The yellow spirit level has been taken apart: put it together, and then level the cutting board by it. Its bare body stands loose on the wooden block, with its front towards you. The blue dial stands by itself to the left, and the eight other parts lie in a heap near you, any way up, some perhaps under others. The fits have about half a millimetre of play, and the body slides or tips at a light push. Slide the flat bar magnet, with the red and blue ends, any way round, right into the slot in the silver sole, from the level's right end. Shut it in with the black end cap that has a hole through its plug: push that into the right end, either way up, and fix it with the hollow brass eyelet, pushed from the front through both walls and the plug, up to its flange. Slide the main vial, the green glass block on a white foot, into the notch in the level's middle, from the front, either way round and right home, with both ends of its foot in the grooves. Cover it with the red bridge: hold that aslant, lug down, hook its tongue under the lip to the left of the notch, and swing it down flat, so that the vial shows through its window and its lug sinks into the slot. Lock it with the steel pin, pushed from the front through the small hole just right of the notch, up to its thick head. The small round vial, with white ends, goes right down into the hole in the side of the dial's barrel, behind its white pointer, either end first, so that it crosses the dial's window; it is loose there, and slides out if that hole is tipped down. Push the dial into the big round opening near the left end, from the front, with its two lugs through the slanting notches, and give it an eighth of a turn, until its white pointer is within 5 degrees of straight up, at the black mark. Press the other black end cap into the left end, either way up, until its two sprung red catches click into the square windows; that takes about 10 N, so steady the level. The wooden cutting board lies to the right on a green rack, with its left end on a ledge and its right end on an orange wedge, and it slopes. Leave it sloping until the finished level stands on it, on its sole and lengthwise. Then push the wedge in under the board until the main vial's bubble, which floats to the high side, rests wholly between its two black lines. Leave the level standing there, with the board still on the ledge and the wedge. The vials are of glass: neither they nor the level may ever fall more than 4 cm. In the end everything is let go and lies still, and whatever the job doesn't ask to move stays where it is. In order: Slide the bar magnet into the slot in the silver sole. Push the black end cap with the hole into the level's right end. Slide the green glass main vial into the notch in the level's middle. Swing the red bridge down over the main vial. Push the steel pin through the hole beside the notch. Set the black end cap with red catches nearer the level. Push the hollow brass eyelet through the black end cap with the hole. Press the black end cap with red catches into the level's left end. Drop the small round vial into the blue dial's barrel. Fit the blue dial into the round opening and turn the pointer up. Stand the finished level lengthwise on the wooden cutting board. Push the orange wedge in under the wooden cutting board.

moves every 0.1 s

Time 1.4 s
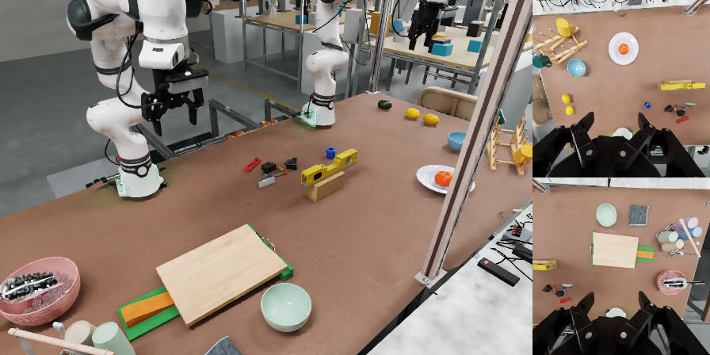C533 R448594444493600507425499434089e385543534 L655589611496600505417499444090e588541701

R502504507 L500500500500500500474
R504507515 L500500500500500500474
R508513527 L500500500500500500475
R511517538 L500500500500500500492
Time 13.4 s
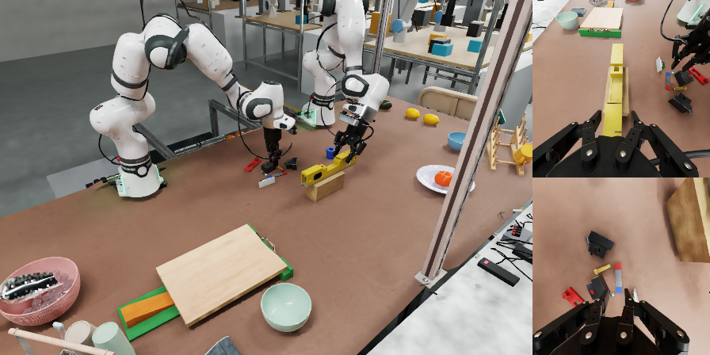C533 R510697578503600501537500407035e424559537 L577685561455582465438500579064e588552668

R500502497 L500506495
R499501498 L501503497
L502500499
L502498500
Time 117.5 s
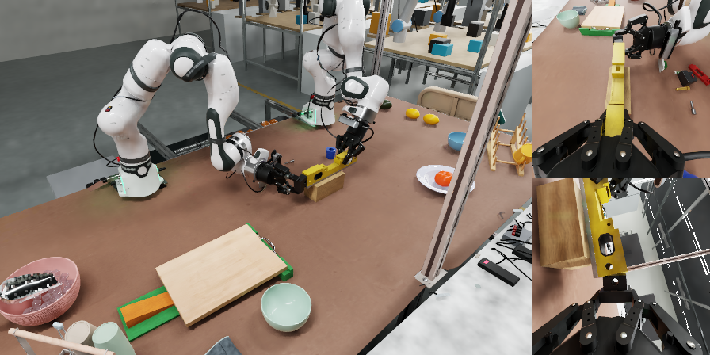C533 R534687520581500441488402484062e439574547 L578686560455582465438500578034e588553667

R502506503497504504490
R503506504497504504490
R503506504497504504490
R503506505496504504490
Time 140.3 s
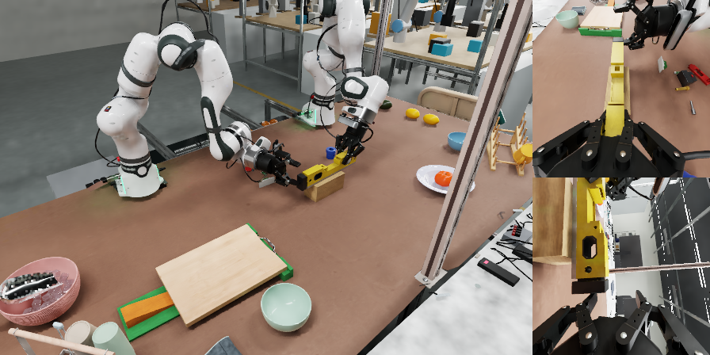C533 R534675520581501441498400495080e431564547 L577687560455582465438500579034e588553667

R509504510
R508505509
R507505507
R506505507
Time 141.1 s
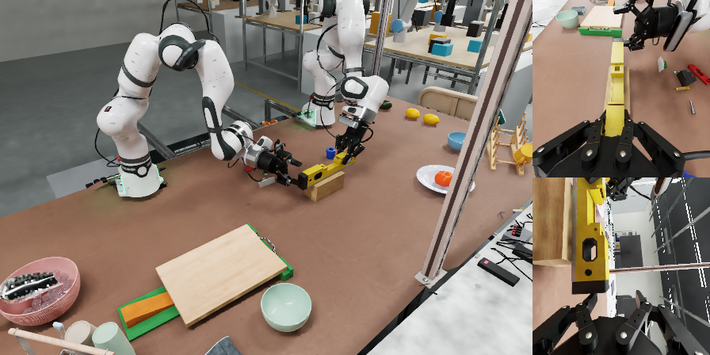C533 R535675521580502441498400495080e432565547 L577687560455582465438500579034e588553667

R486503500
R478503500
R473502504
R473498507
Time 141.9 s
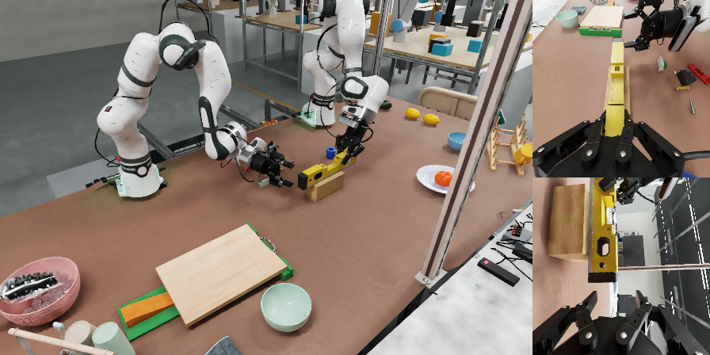C533 R528679524580504441502400496080e431564548 L577687560455582465438500579034e588553667

R484487504502500497500
R484487505
R483488506
R484488506
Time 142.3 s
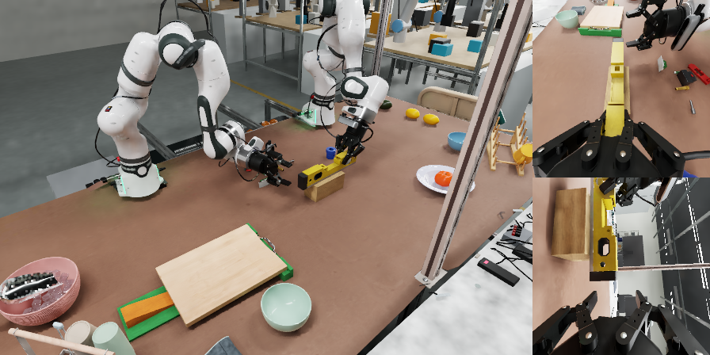C533 R526679525581504441501400495080e431564549 L577687560455582465438500579034e588553667

R486488504
R488488502
R490488500
R490488500
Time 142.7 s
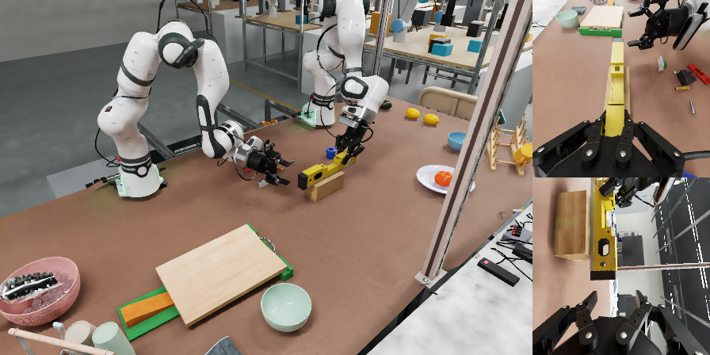C533 R525678526580503441501400495080e430563549 L577687560455582465438500579034e588553667

R492489500
R494492501
R497495501
hold
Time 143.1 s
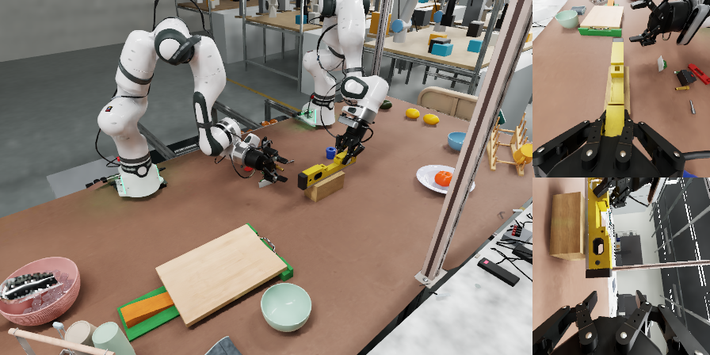C533 R523675526581503441499400494080e427561550 L577687560455582465438500579034e588553667

R501502500
R502504500
R502504500
R502504500
R502504500
R502504500
R502504500
R502504500
R502504500
R500505502499499503475
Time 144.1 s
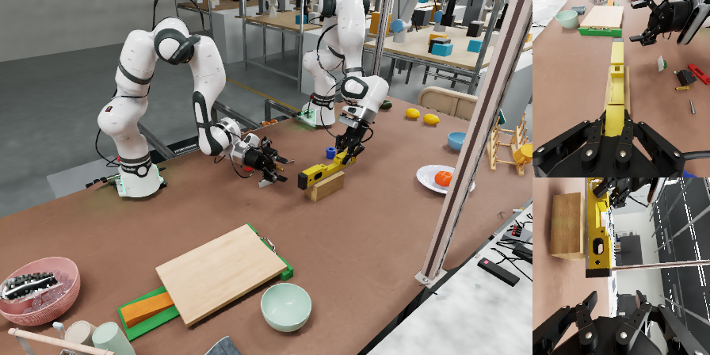C533 R522675526581503441499400494079e427561550 L577687560455582465438500579034e588553667

R499506505498499506475
R495508512495496512476
R492508518493494518492
R488507522491493522500
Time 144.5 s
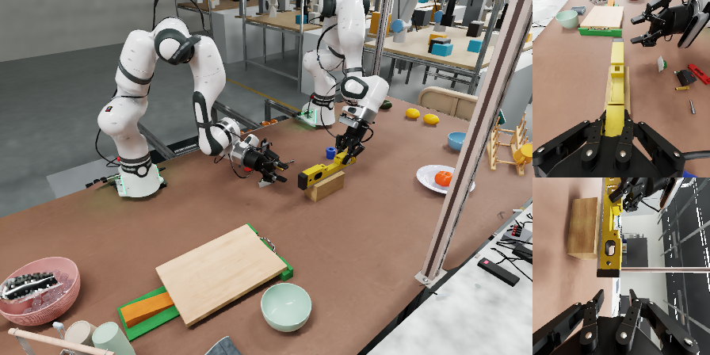C533 R521680529582511443511401496055e427560550 L577687560455582465438500579034e588553667

R485502524490492524500
R482498525489491525500
R479496525489490525500
R478496524488490525500
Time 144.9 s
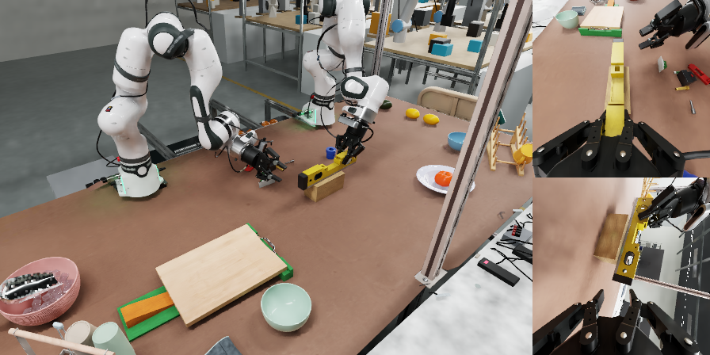C533 R518685537581528448536407506055e422556551 L577686560455582465438500579034e588553667

R477496523488490525500
R478497523488490525500
R479498523489490525500
R479499523489490524500
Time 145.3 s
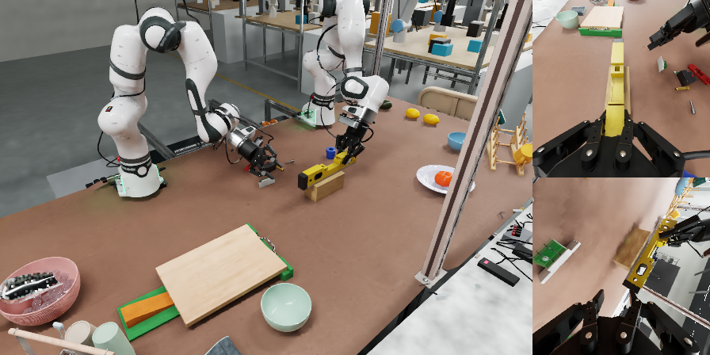C533 R513688545575545452558420517055e416553552 L577686560455582465438500579034e588553667

R480500523489490524500
R482500524489489524500
R484500524489489524500
R486500524489489524500
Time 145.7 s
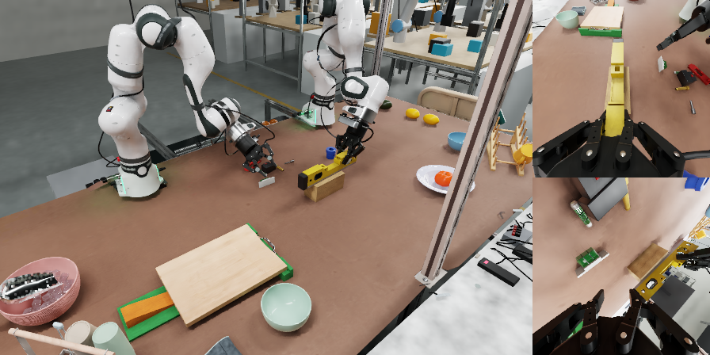C533 R507691552566559453575440529055e413551553 L577686560455582465438500579034e588553667

R487500524489489524500
R487501524490489524500
R487502524490488524500
R487502523491488524500
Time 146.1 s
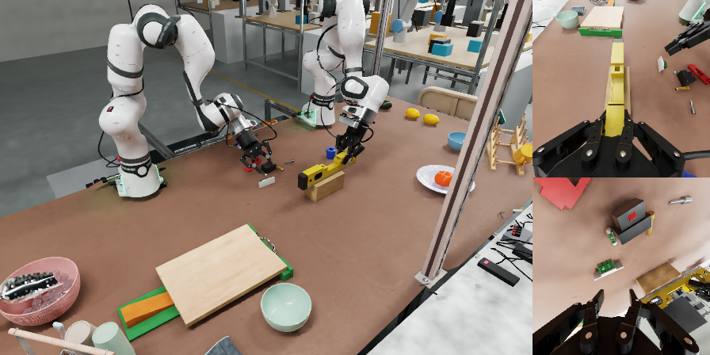C533 R502694560553570452584464540055e412551555 L577686560455582465438500579034e588553667

R489502521491489522500 L500500501
R492501516493491517500
R495502514494492514500
R496503510494493513500 L499500501
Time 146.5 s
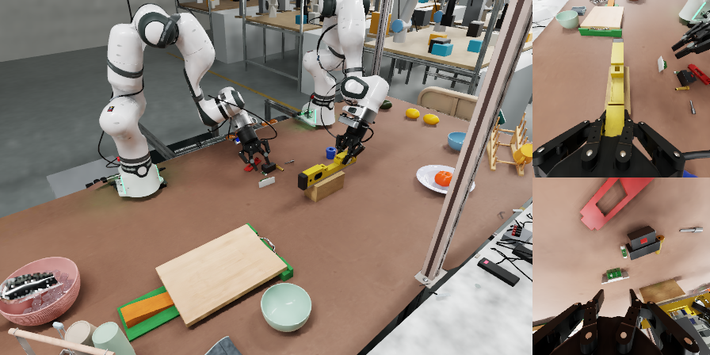C533 R498695566543577452586481547055e412551556 L577686560455582465438500579034e588553667

R497504508494494512500 L499499501500500499490
R498504507494495510500
R499504506495495509500
R499504506495495509500 L499499501
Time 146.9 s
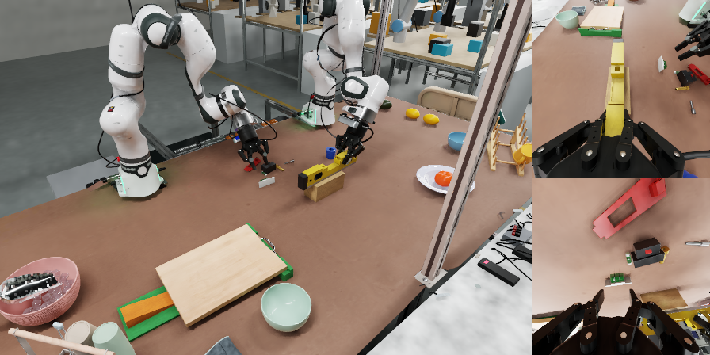C533 R496696568537579451586491551055e413551557 L577686560455582465438500579034e588553667

R499503505495495509500 L499499502
R501502504495496508500 L499499502
R502501503496496505500 L499499502
R503500501497497503500 L499499502
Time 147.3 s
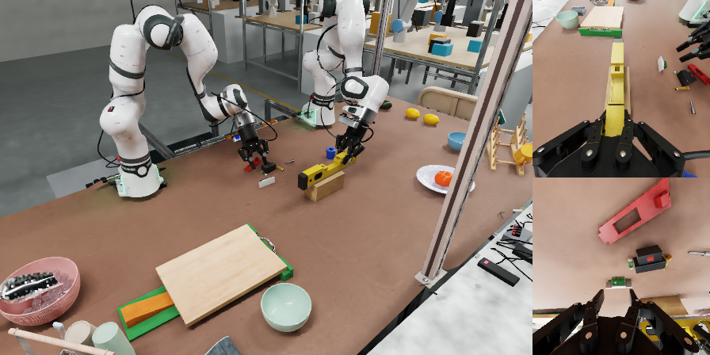C533 R495697570534580451585497553055e415552557 L577686560455582465438500579034e588553667

R503500499497498503500 L499499502
R503499498497498502500 L499499502
R504498498497498502500 L499499502
R504498499498498502500 L499499502
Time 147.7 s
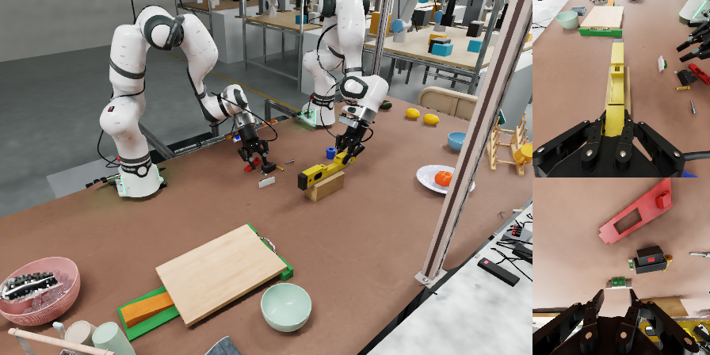C533 R496697570533580450585499553055e415552557 L577686560456582465438501579034e588553667

R503499499498498501500 L499499502
R502500499 L499500502
L499500502
L500501502
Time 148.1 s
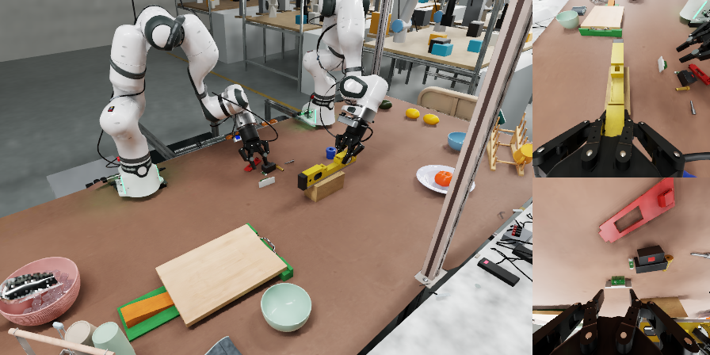C533 R496697570533580449584500554055e415553557 L577686560456583465438501579034e588553667

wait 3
R501503499
R502506498
R504515495
R506523493
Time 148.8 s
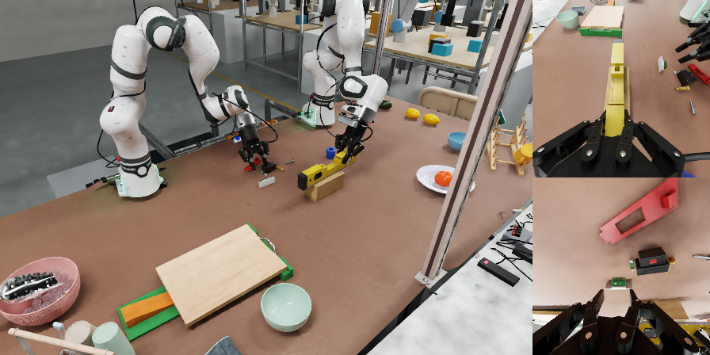C533 R496699570532580449584501555055e417554557 L577686560456583465438501579034e588552667

R507521493501500499500
R508522491
R509520492
R509518492
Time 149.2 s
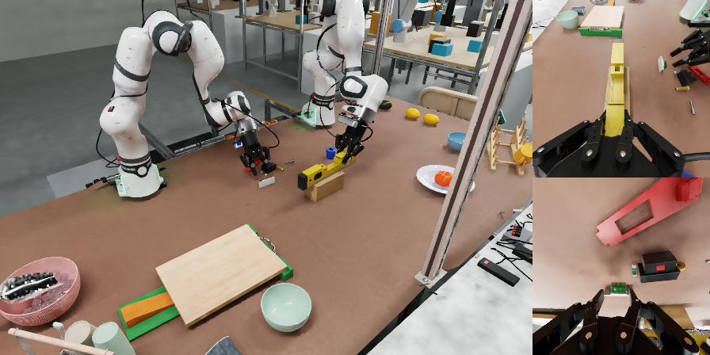C533 R497704568532580448583503555055e421557557 L577686560456583465438501579034e588552667

R508516492502501498500
R507514493502501498500
R507512493502501498500
R506510494502501498500
